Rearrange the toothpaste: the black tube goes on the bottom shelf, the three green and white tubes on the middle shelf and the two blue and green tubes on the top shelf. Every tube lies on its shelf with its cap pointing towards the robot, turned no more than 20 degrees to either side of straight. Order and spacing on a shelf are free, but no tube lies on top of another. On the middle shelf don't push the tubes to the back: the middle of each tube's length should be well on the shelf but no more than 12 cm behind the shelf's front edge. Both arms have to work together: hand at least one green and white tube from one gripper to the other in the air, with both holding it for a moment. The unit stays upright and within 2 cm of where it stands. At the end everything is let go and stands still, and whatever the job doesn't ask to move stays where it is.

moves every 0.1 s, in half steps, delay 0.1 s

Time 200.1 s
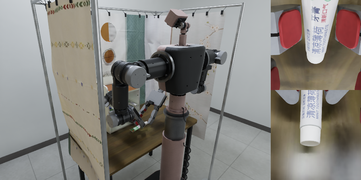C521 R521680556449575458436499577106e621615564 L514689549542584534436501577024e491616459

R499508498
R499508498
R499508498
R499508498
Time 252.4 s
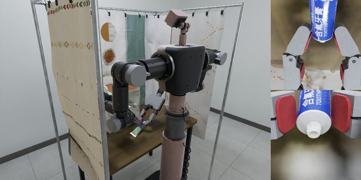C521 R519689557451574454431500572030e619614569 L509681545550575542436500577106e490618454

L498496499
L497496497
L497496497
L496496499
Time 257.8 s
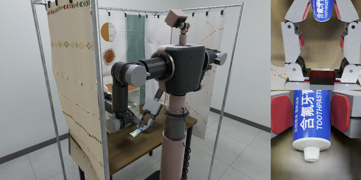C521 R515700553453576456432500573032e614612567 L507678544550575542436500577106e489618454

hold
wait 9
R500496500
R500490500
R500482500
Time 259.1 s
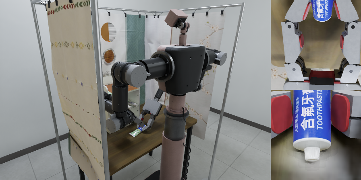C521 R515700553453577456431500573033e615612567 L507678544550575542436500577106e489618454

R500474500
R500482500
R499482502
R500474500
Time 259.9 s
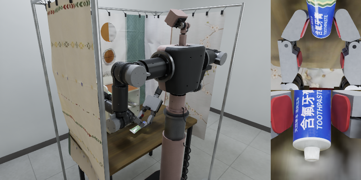C521 R515691553453577456431500573033e615613567 L507678544550575542436500577106e489618454

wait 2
L501500502e499500502
L504494505498500499500e497498505
L508488506497498497500e496496509
L511480509497496497500e496496509
L516476512495496497500e495496512
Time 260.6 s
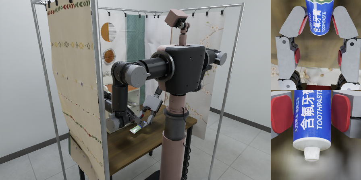C521 R515691553453577456431500573033e615613567 L507677545551576542434502575106e488618455

L519470516495496495500e493494519
L521464515494496493500e491492521
L523462515494494493500e489490522
L527458515493494496500e489490522
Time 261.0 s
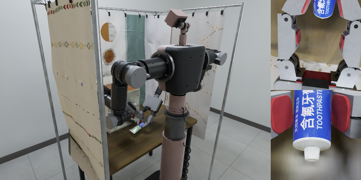C521 R515691553453577456431500573033e615613567 L511670547552575540431509572106e486616459

L528456513490494494500e487486527
L528454511490494494500e488484530
L527456507489492497500e488484530
L526456505487490497500e486482531
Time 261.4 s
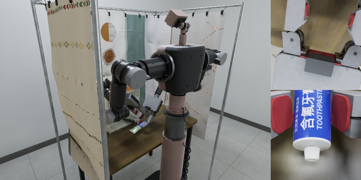C521 R515691553453577456431500573033e615613567 L517661550553576537428518567106e484613464

L525456501485490498500e484480533
L524458498485490500500e484478533
L521460494486490502500e484476531
L518464489484488502500e484474531
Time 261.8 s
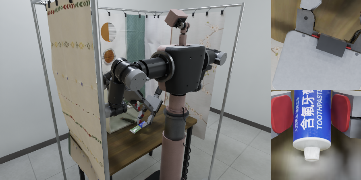C521 R515691553453577456431500573033e615613567 L523652549552579532423526558106e481609471

L513466488485486504500e486474531
L509470487485486506500e486472531
L506474484486484508500e486470531
L501478481486482510500e485470529
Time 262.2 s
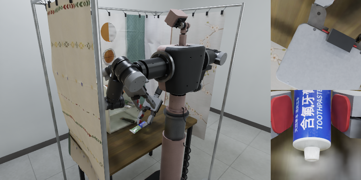C521 R515691553453577456431500573033e615613567 L526645546546584528416531545106e477603477

L495480481487480512500e487468528
L488482480487480512500e487468528
L485486481489480513500e488468526
L479488483492478515500e487468522
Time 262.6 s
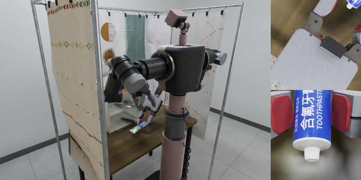C521 R515691553453577456431500573033e615613567 L524642542535591525408528527106e475597483

L474488482494476514500e489468522
L471490483494476514500e489468522
L469490486494478514500e491468521
L467490486496478516500e493468519
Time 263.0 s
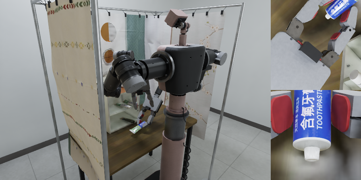C521 R515691553453577456431500573033e615613567 L519639538521595524402519508106e472590487

L466490489500476515500e492470515
L464492491502478514500e493474512
L464492491502480514500e495474512
L469490492501482512500e495474512
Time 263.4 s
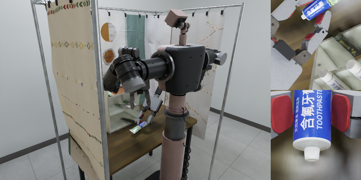C521 R515691553453577456431500573033e615613567 L511638535507596525401509490106e471584491

L469490494501484510500e496478509
L472492495503484510500e496482507
L476494496502486508500e498484507
L481494499502490506500e497488505
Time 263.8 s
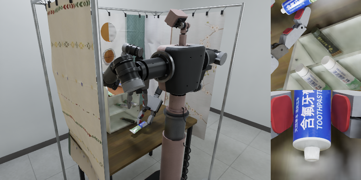C521 R515691553453577456431500573033e615613567 L505636533496596527403502478106e470580493

L487496499502494506500e499492502
L492498500e499494502
Le498498501
hold
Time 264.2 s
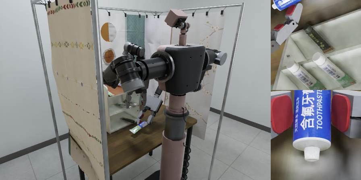C521 R515691553453577456431500573033e615613567 L503635533492596527403500474106e470578493

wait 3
R501494502e500500500
R500478506496506499500e499500502
R497458513489512497500e495498505
R497440518484518494500e488494509
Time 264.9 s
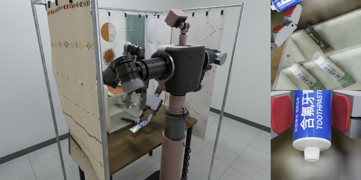C521 R516689553453576455433503574033e615612567 L503635533492596527403500474106e470578493

R498424523481522491500e485492512
R504410524478524489500e483490515
R511402526476526488500e484490517
R519400524475526486500e482490517
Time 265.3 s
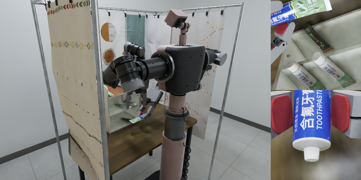C521 R517672558451573452448520583033e612611570 L503635533492596527403500474106e470578493

R529400521475528484500e482488517
R538404519475528484500e484488517
R545414515476526482500e484488517
R548424510480524481500e482486517
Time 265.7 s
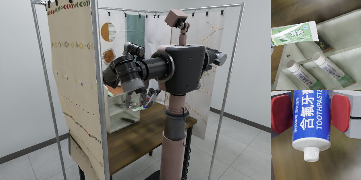C521 R524652561450569448470542585033e608609573 L503635533492596527403500474106e470578493

R549434505482522480500e483488515
R549444503485522481500e485488514
R546456502487520483500e489490511
R539468500490516486500e491492511
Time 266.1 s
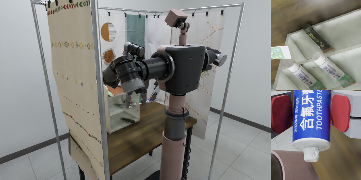C521 R535638562452570447492557582033e605606576 L503635533492596527403500474106e470578493

R529478498493510489500e494494508
R516488500496506493500e495496505
R504494501e499498502
hold
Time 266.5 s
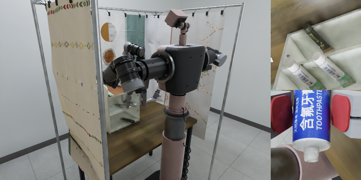C521 R541634561453571447502561580033e604605578 L503635533492596527403500474106e470578493

hold
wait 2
R496498501e500500500
R488492501e497496503
R477484500502502501500e491490505
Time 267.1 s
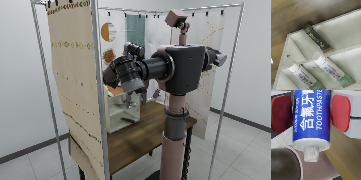C521 R540634562453570447502561579033e603604578 L503635533492596527403500474106e470578493

R465474499e486484508
R454466498504502501500e481476514
R446458494506504500500e478472517
R444452491506506500500e476466517
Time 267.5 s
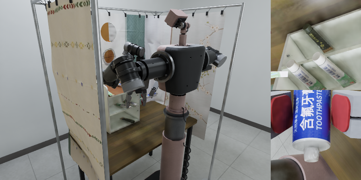C521 R532628562451572450504559581033e600600581 L503635533492596527403500474106e470578493

R441450487506506500500e474462519
R437450482508506498500e472456520
R440450477510508497500e472450520
R441454475510510497500e474448519
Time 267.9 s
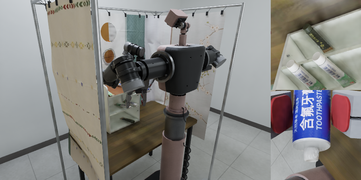C521 R519618559449574457510555583033e595592585 L503635533492596527403500474106e470578493

R443460474512512497500e476446519
R448466475514514496500e478442518
R451474478514516496500e480440518
R455484485514520496500e484440517
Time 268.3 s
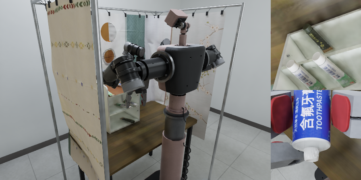C521 R507610554447579469521548585033e590581589 L503635533492596527403500474106e470578493

R457492495516522498500e485440514
R460498505516524500500e487438514
R461502517517526502500e491438513
R463504531518528503500e492440510
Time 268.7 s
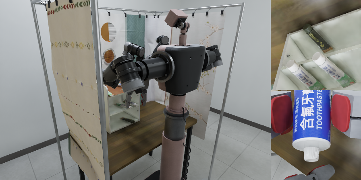C521 R497608553444582487537539584033e587568592 L503635533492596527403500474106e470578493

R463502539516528506500e496442507
R463500547514528506500e498444507
R467498555513526509500e499448504
R470494558513524509500e501454504
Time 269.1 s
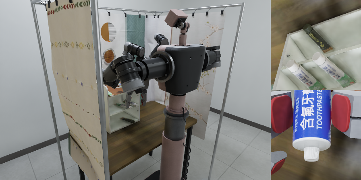C521 R490608562440579508553533578033e586556593 L503635533492596527403500474106e470578493

R472492557511522509500e502458501
R477488552509518510500e502464501
R483490544508514508500e502472501
R486490533506512507500e501478498
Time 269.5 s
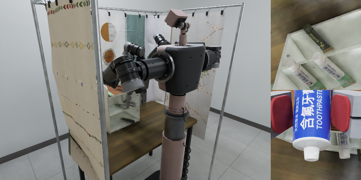C521 R484607573437574523562532572033e587548594 L503635533492596527403500474106e470578493

R491494521503506503500e502488499
R496496507e501496502
R501500502
hold
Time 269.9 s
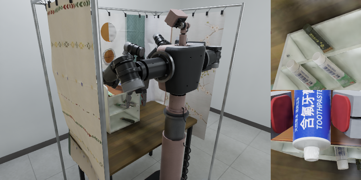C521 R483606577436572526564532570033e587546594 L503635533492596527403500474106e470578493

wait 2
R494510502
R490522503
R491528505
R491526505
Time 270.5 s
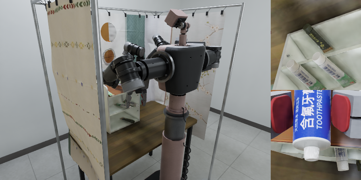C521 R482608577436572526564532570033e587547594 L503635533492596527403500474106e470578493

R491526505
R492522502
R492522502
R490524503
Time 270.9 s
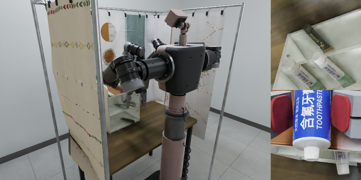C521 R480613578436572526564532570033e587550594 L503635533492596527403500474106e470578493

R492520502
R496514501
R498512501
R500510500
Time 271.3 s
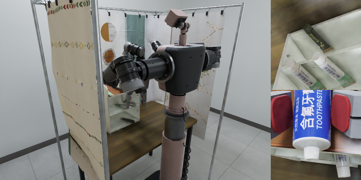C521 R478617578436572526564532570033e587552593 L503635533492596527403500474106e470578493

R500506500
hold
R500500500500500500518
R502498499500500500518
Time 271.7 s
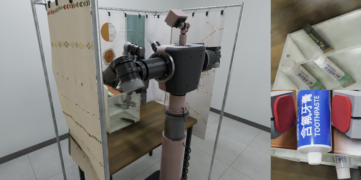C521 R478617579436572526564532570035e587552593 L503635533492596527403500474106e470578493

R502496499500500500508
R500494500
R504484499
R509476495
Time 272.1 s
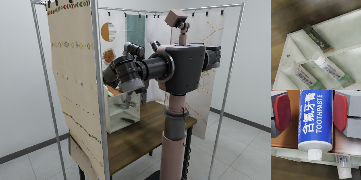C521 R478616578436572526564532570049e587552593 L503635533492596527403500474106e470578493

R507480496
R507482496
R511478495
R507482496
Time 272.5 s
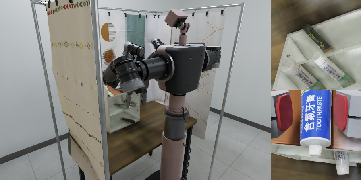C521 R480612577436572526564531570049e587549593 L503635533492596527403500474106e470578493

R508484492499500496500
R511480489498498494500
R508484490
R508484492499498496500
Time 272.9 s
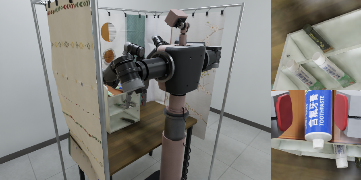C521 R482609576437574526564530570049e586547593 L503635533492596527403500474106e470578493

R511482487496498495500
R507484488
R503492495499500498540
R500496500499500498540
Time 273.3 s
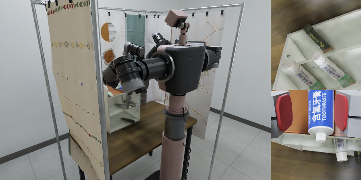C521 R484606574439576524565530570060e586544592 L503635533492596527403500474106e470578493

R500496500500500500532
R500496500500500500517
R500496500500500500507
hold
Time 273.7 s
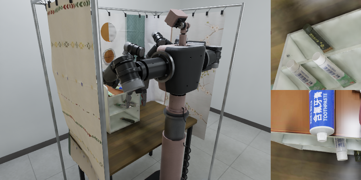C521 R484605574439576524565530570105e586544591 L503635533492596527403500474106e470578493

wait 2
R503504495499498498500e499504498
R507510481496494495500e498516501
R514518467492488492500e499532504
R521524457485484492500e501548510
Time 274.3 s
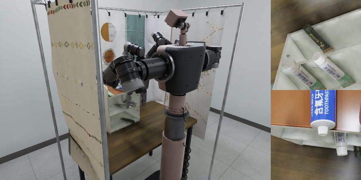C521 R485606571441578520563529572105e586546591 L503635533492596527403500474106e470578493

R528528451481480491500e503562510
R531530454480478489500e504570507
R536530463476478490500e507578502
R539530475475478492500e513586501
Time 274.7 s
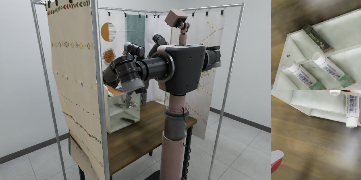C521 R491612561445584500553534578105e586559592 L503635533492596527403500474106e470578493

R542536488475482492500e517588495
R546544502475484492500e522586490
R549552513476488494500e528586488
R554560523478492496500e533584485
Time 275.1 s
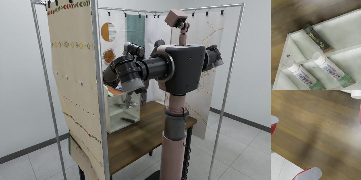C521 R500620559451584478544545578105e590577591 L503635533492596527403500474106e470578493

R559566525480494495500e535576482
R563570526484496494500e534568480
R562566522486498494500e532556481
R555558518488498495500e529544484
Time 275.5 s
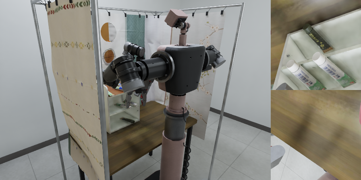C521 R513633564456582465541554574105e597592588 L503635533492596527403500474106e470578493

R543544513493500496500e521532486
R527526507e512518492
R509510502e505506496
hold
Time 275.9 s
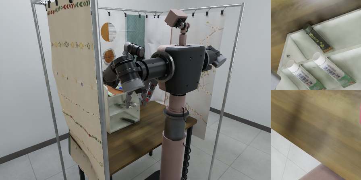C521 R520641567458582461542556571105e601598585 L503635533492596527403500474106e470578493

hold
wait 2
R500502500500498500500e500500500
R499506498501494502500e502502499
R499510496504490505500e505506496
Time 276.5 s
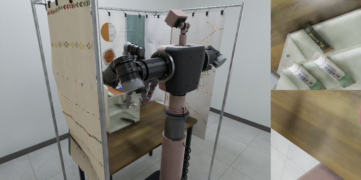C521 R521641567458582461541556572105e601598585 L503635533492596527403500474106e470578493

R496514495506486509500e508512492
R496520495508482512500e509514489
R496526493508478514500e513518486
R497530490510476514500e513518486
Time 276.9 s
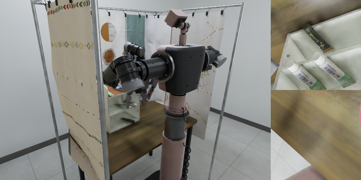C521 R520645566457581460528554579105e603601583 L503635533492596527403500474106e470578493

R497530490513474517500e515518486
R497534488515470519500e518520483
R499536488515468519500e518520481
R499538488515468519500e519520478
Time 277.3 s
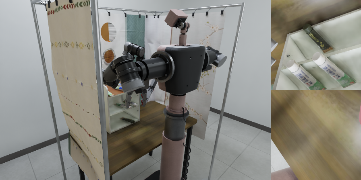C521 R519651564455579459503547588105e606605580 L503635533492596527403500474106e470578493

R501540487516470521500e523522477
R503540487518470520500e524522475
R505540486518468520500e523520477
R505538486518468520500e523518477
